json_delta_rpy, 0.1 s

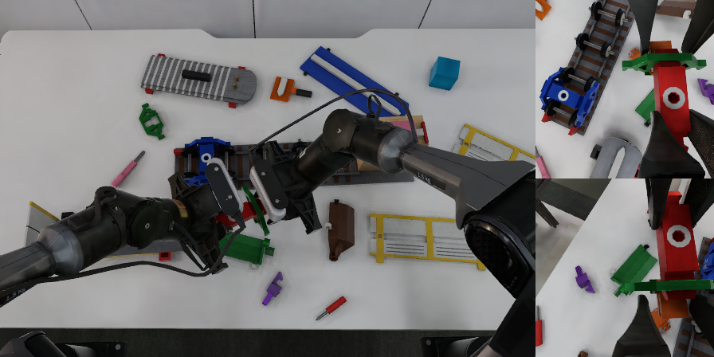R 255 5 132, -19 52 -83, 90 42 6, 45. L 220 84 155, 24 -39 -89, -90 -44 -5, 26. Camera 11 5 845, 38 0 -92, -2 -100 -1

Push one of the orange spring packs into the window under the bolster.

{"right": {"position": {"x": 1.8, "y": -4.5, "z": 8.1}, "grip": 0.45}, "left": {"grip": 0.00}}
